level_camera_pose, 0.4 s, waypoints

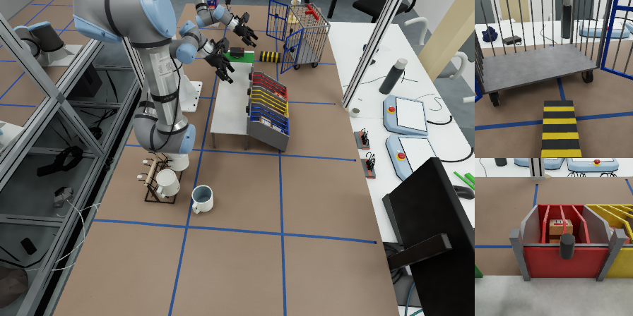R -25 780 1044, 64 77 -5, -8 0 -100, 88. L 126 894 1557, 80 58 -14, -18 1 -98, 87. Camera 1007, 0 82 57, 100 0 0
R494695511564577495492500400088 L531723639580558486482501402087

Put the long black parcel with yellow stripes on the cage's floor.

R494695511565576495492500400088 L530735640581557486483500401087
